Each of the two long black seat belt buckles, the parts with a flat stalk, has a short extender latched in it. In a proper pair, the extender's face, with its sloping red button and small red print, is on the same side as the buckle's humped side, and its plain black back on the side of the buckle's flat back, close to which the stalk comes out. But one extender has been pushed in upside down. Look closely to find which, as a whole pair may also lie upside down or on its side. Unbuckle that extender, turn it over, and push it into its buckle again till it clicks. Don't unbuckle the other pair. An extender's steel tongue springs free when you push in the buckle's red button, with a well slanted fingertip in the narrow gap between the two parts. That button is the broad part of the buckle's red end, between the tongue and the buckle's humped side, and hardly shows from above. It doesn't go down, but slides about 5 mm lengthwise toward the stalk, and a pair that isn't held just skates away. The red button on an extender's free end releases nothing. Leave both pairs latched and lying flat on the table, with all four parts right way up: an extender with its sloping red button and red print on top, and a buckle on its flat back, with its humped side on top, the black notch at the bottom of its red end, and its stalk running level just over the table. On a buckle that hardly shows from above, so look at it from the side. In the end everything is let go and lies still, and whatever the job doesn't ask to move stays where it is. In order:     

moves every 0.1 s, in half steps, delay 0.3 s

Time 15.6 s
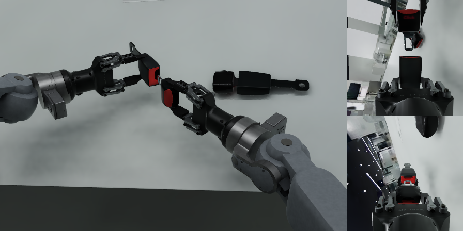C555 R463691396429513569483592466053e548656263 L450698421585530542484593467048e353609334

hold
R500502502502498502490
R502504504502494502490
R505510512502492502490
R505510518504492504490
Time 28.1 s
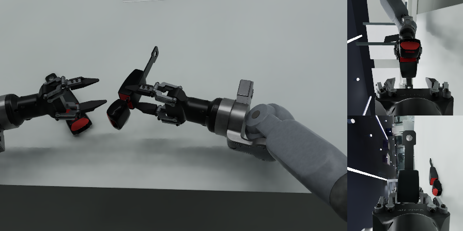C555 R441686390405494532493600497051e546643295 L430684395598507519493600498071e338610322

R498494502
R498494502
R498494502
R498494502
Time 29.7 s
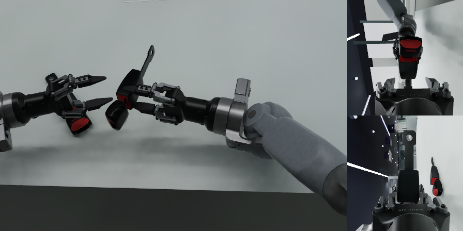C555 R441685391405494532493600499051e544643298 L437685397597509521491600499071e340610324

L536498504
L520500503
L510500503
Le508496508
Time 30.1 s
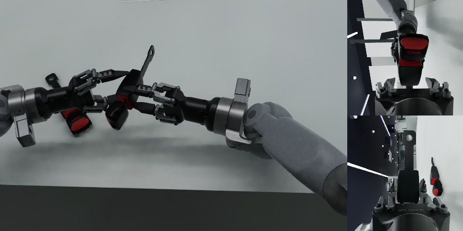C555 R441685391405494532493600499051e544643298 L447686399597510522490600499071e343611326

Le506496508
hold
hold
hold
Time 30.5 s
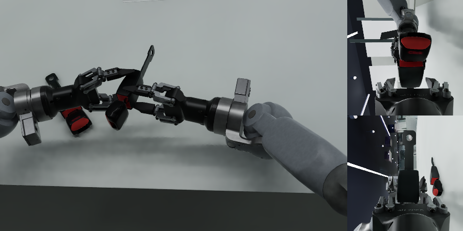C555 R441685391405494532493600499051e544643298 L449685399597510522490600499071e345611327

hold
L498500500500500500460
L498500500500500500460
L500500500500500500460
L500500500500502500460
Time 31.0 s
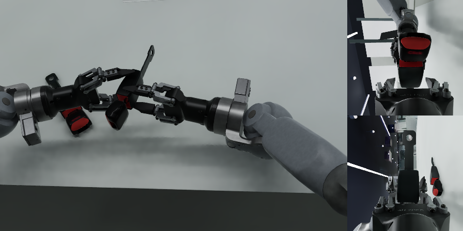C555 R441685391405494532493600499051e544643298 L449686399597510522490600499061e345611327

L500500498500502500460
L500500500500500500460
hold
hold
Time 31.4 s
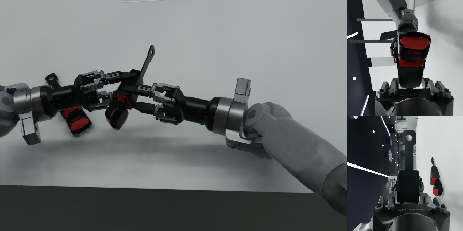C555 R441685391405494532493600499051e544643298 L448686399597510522490600499049e345611327

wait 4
R500500500500500500517
R502500500500500500517 L500502500
R512502495500500500515 L500502500500498502490
R523506491500500498505e521476511 L500500502500498504490
R549508483e538468504 L498504506499492516490
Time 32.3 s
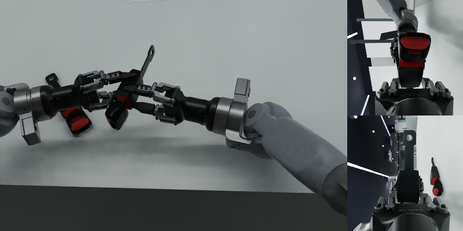C555 R441685391405493532492600499062e545642298 L448686399597510522490599498049e345610327

R569512476 L495514510498486530490
R587502473 L496522506497482546490
R590498467 L506522502495478554490
R576490472 L514514499493478556490
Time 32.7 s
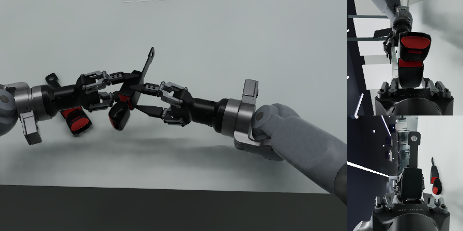C555 R449684389405493532492600499067e550638298 L447689401593523528477597497049e342606327

R561486474e545460489 L514520495493478560490
R535488482e530462504 L512522499494476562490
R521496489 L516522497494476562490e567484554
R508502492 L512524501494478562490e596494565
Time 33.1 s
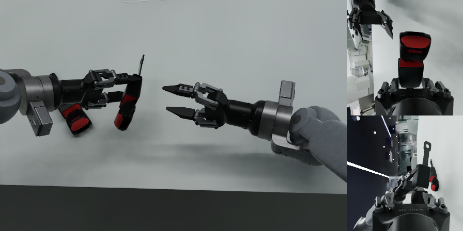C555 R465681384406492532492600499067e559633293 L444697405566562542438577484049e340595328

R504504496 L507524510496476562490
R502504498e501480518 L503524516498474562490
R502506498e501476524 L497528518496474562490
R502508496 L493532518497478550490
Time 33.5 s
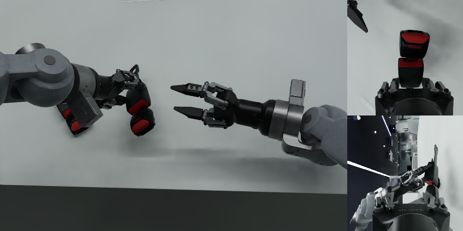C555 R467680383405493531493600499067e563629294 L445703405522586546414539467049e358591339

R502504498 L489528525500482540490e615540509
L483530515500488526490e564546498
Re497478524 L492526508499492512490
Re498474526 L492514506500496504490
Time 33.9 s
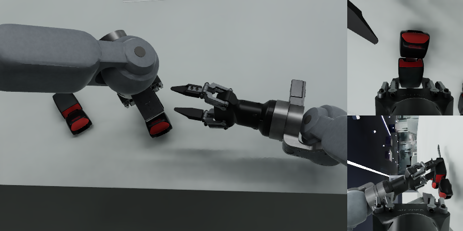C555 R467680383405494531493600499067e563626296 L445710407481588544411504454049e386593347

L496508504
L496504500
L496502500e496512498
Le496512498
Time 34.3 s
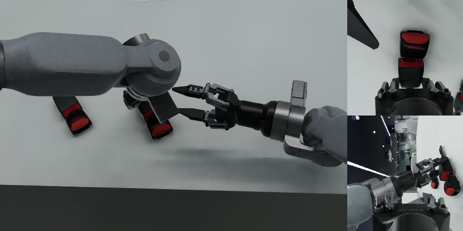C555 R467681383405494531493600499067e563624298 L445713407477587543412500452049e393599347

L496502498
L494500500
L494498502
L494498502
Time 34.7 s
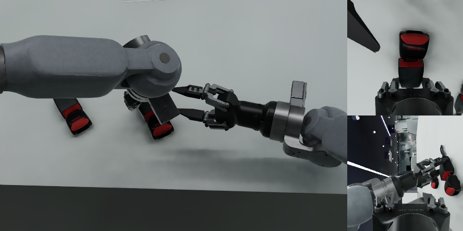C555 R467681383405494532493600499067e563624298 L445714407477587543412500452049e393600347

L498500502
hold
hold
hold
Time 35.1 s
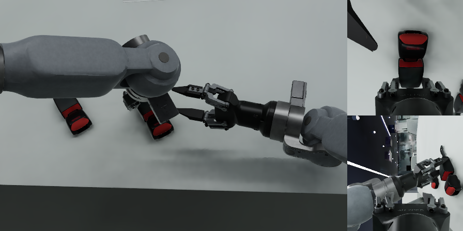C555 R467681383405494532493600499067e563623299 L444714408476587543413500451049e392600347

hold
L500500498500500500524
L500498498500500500524
L502488496500500500520
L502480494500500500506
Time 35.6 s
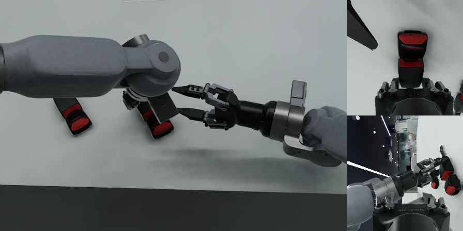C555 R467681383405494532493600499067e563623299 L444714408476587543413500451050e392600347

L507458490
L509442483e482478503
L513436483e482476503
L513442479
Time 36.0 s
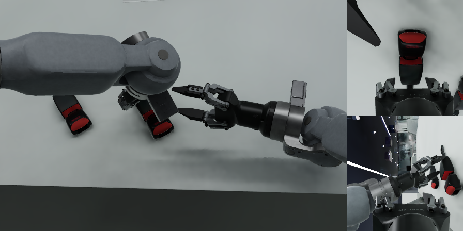C555 R467681383405494532493600499067e563623299 L445709407476587543413500451071e391597347

L509458485
L506476492
L500492494
L500498496
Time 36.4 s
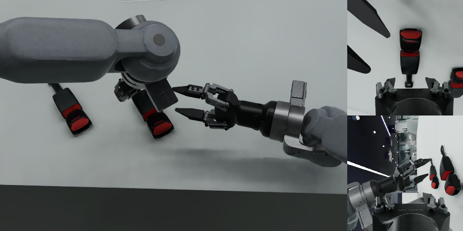C555 R467681383405494532493600499067e563623299 L447697404476587544413500452071e389592348

hold
hold
hold
hold
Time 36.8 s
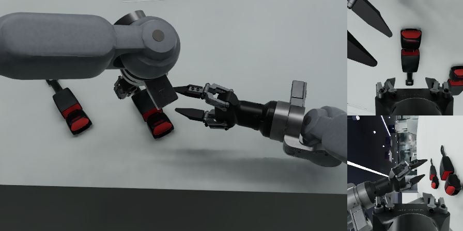C555 R467681383405494532493600499067e563623299 L447696404476587543412500452071e388591348

hold
hold
hold
hold
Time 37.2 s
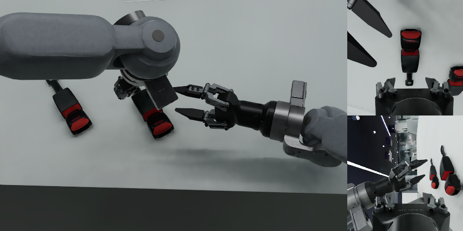C555 R467681383405494532493600499067e563623299 L447696403476587543413500452071e388591348

hold
hold
hold
hold
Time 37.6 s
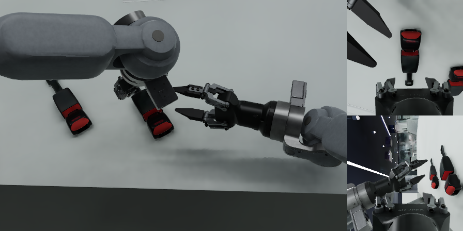C555 R467681383405494532493600499067e563623299 L447696403476587543413500451071e388591348

hold
hold
hold
hold
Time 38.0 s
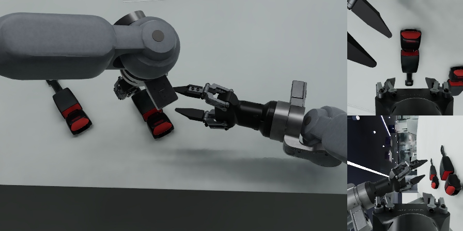C555 R467681383405494532493600499067e563623299 L447696403476587543413500451071e388591348

done
